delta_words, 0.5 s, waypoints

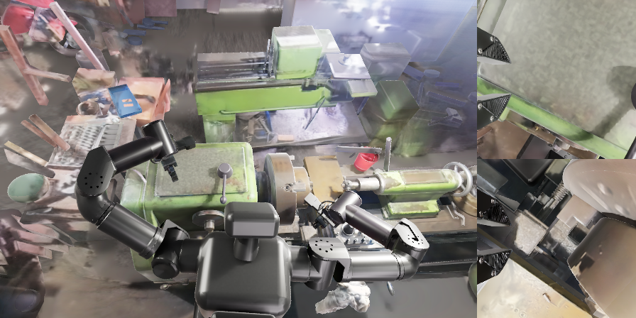R 433 1286 490, 4 98 21, 73 -17 66, 29. L -271 1037 607, 0 100 0, 48 0 -88, 39. Camera 1154, 2 83 56, 100 -2 0

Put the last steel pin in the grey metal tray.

R right 50 down 14 away 94 tipaway 1 cw 26 tipleft 6 open 1 L right 0 tipaway 0 open 1
